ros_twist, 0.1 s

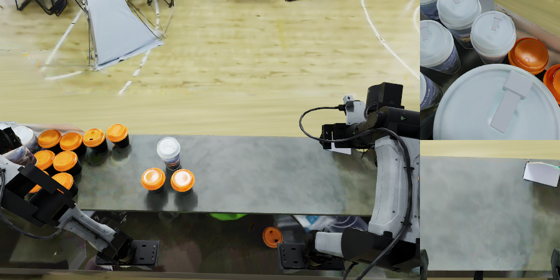R 270 -353 304, 46 0 -89, 1 -100 1, 98. L 274 707 249, 54 36 -76, 57 -82 1, 86. Camera -134 10 890, 56 3 -83, 2 -100 -2

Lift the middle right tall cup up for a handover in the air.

right_twist: {linear: {x: 0.000, y: 0.000, z: 0.000}, angular: {x: 0.00, y: 0.00, z: 0.00}}
right_gripper: {position: 0.098}
left_twist: {linear: {x: -0.026, y: -0.142, z: -0.002}, angular: {x: 0.00, y: 0.02, z: -0.41}}
left_gripper: {position: 0.086}
